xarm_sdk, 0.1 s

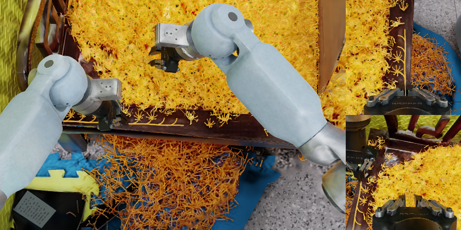R 609 26 111, 26 41 -88, 96 -18 20, 18. L 500 105 10, -7 -34 -94, -98 20 -1, 3. Camera 114 58 1286, 29 -5 -96, -17 -99 0
right.set_servo_cartesian([609.1, 25.6, 111.3, 167.2, -26.0, 85.3])
right.set_gripper_position(151)
left.set_servo_cartesian([499.7, 105.3, 10.4, -179.7, -20.1, -101.9])
left.set_gripper_position(28)

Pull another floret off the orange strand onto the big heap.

right.set_servo_cartesian([637.5, 31.1, 124.9, 164.3, -24.0, 86.6])
right.set_gripper_position(0)
left.set_servo_cartesian([499.8, 105.4, 10.4, -179.6, -20.1, -101.9])
left.set_gripper_position(0)
